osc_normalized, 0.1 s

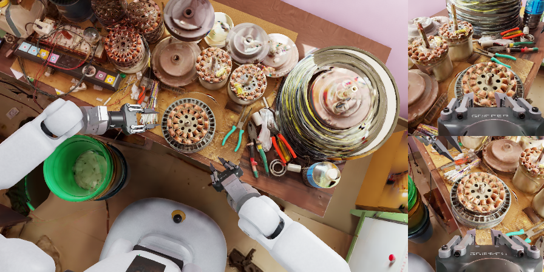R 377 -65 166, 38 47 -80, 83 -56 7, 25. L 443 148 146, 37 -68 -63, -89 -46 -2, 36. Camera 295 -47 1351, 12 3 -99, 33 -94 1

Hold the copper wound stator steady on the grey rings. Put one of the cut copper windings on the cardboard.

[0.017, 0.047, -0.001, 0.000, 0.004, 0.018, 0.54, 0.016, -0.019, -0.015, 0.002, 0.006, -0.022, 0.29]
